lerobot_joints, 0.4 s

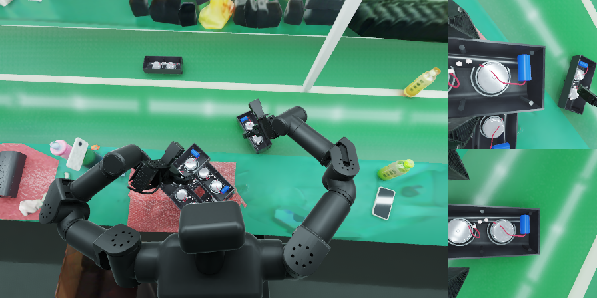R joints -82 -43 91 -82 -103 54 -22, 566 -182 108, 35 18 -92, 46 -89 0, 108. L joints -50 60 -37 -134 148 72 72, 324 122 273, 34 -37 -87, -69 -72 3, 92. Camera 51 -47 1244, 34 2 -94, 0 -100 -2
{"right_j1.pos": -81.8, "right_j2.pos": -43.4, "right_j3.pos": 90.5, "right_j4.pos": -82.1, "right_j5.pos": -102.8, "right_j6.pos": 54.2, "right_j7.pos": -21.5, "right_grip.pos": 100, "left_j1.pos": -49.6, "left_j2.pos": 60.0, "left_j3.pos": -37.5, "left_j4.pos": -134.5, "left_j5.pos": 147.6, "left_j6.pos": 71.6, "left_j7.pos": 72.0, "left_grip.pos": 85}

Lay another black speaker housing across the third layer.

{"right_j1.pos": -81.5, "right_j2.pos": -42.3, "right_j3.pos": 91.0, "right_j4.pos": -79.3, "right_j5.pos": -101.6, "right_j6.pos": 53.9, "right_j7.pos": -19.6, "right_grip.pos": 100, "left_j1.pos": -51.9, "left_j2.pos": 60.2, "left_j3.pos": -40.3, "left_j4.pos": -136.0, "left_j5.pos": 145.9, "left_j6.pos": 71.0, "left_j7.pos": 69.5, "left_grip.pos": 47}
